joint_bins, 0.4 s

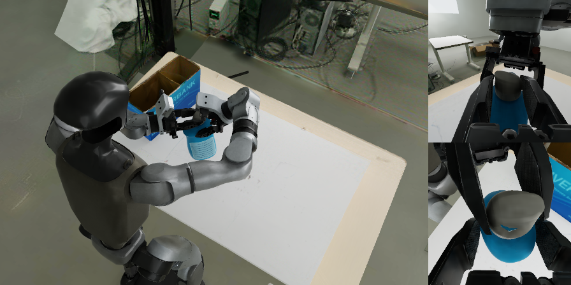R joints -84 -58 71 24 47 -7 89, 271 -74 203, -33 65 -69, 88 48 3, 56. L joints -64 47 -71 -40 -66 5 48, 269 -73 250, 70 -71 -5, -71 -70 1, 31. Camera -276 -453 1083, 49 29 -82, 52 -85 0

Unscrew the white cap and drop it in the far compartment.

128 129 128 129 128 126 128 59 127 72 126 131 131 148 226 0
